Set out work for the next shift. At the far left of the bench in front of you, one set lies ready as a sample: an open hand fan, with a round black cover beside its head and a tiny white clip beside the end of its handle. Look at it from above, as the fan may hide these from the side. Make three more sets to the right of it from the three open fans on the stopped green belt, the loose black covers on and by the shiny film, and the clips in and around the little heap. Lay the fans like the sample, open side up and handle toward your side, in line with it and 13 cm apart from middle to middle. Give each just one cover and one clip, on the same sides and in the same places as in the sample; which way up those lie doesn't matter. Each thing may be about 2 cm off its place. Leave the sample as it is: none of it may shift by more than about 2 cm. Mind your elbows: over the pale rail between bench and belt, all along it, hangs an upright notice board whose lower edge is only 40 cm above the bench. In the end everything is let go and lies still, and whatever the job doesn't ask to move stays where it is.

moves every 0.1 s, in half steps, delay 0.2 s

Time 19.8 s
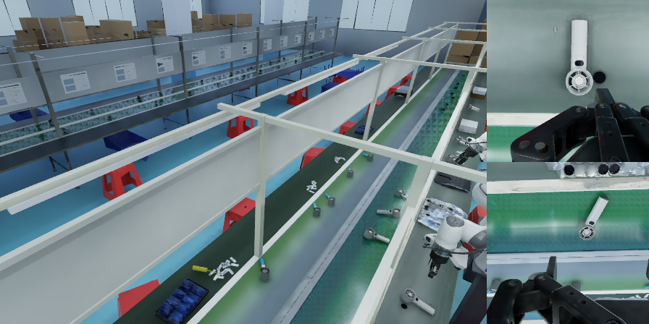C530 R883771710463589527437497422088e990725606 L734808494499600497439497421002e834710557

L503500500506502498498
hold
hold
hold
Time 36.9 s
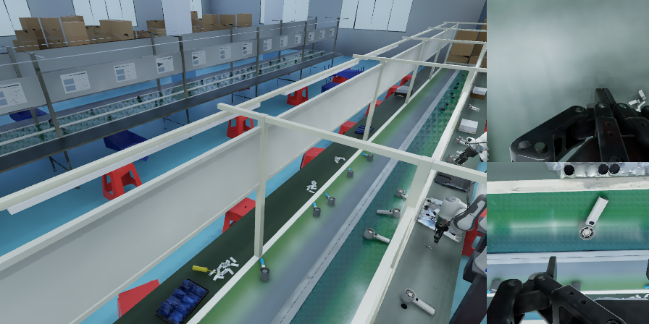C530 R883771710463589527437497422088e990725606 L821860605504600499425502434003e865699566

L502490489
L500490490
L499492496
L500494500
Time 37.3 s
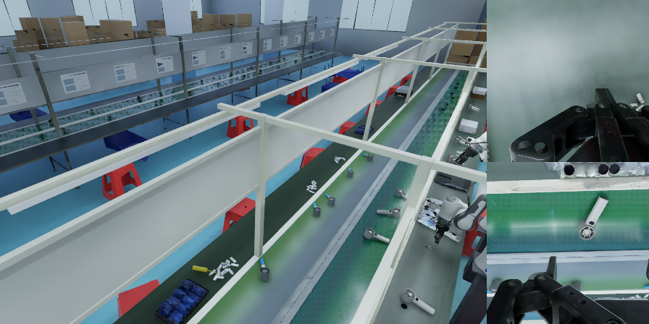C530 R883771710463589527437497422088e990725606 L822860604505600498425502434003e866699565

hold
hold
hold
hold
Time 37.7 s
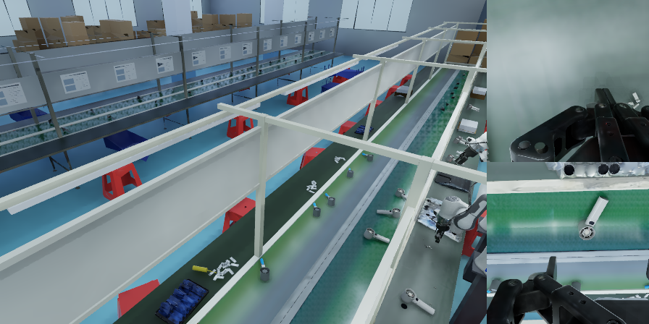C530 R883771710463589527437497422088e990725606 L822858603505600498426502433003e867699563

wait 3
L482502489499498498498
L463502478
L441502462498494497498
L422502451496496495498
L414502440496496495498
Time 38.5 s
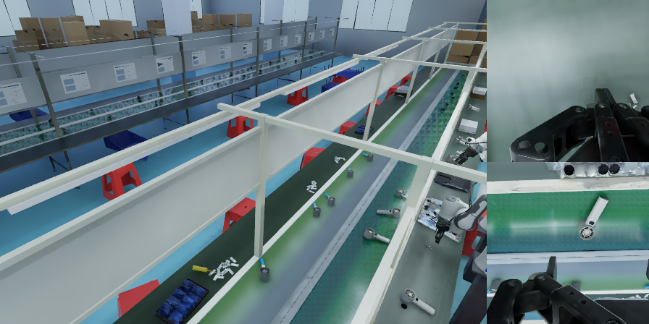C530 R883771710463589527437497422088e990725606 L821858602505600498427502432003e867699563

L413504433496498495498
L419506426496498495498
L425506421498498494498
L434506417498498494498
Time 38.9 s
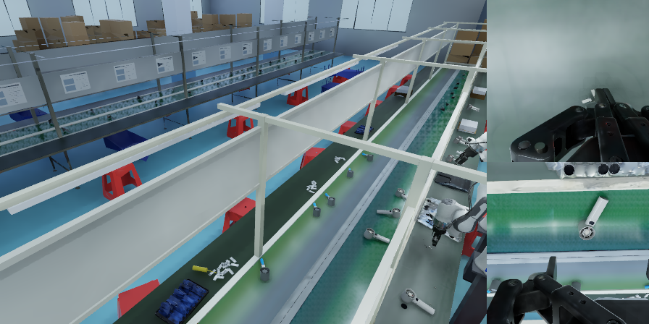C530 R883771710463589527437497422088e990725606 L812857595507600498430503429003e865699562

L440506412498498494498
L448506409499498496498
L456506406500498497498
L463504402500498497498
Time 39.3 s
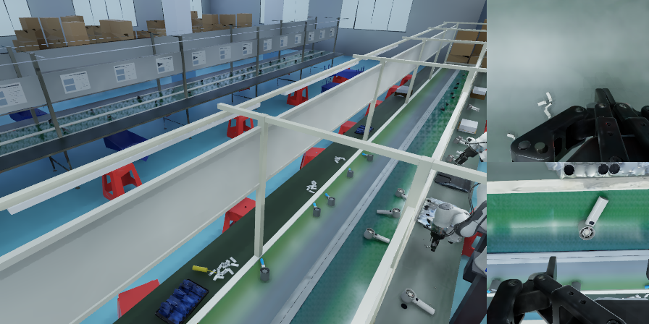C530 R883771710463589527437497422088e990725606 L803857584509600498433505426003e862699561

L469504400500498497498
L474502399500498497498
L477502397500498500498
L478502399500498500498
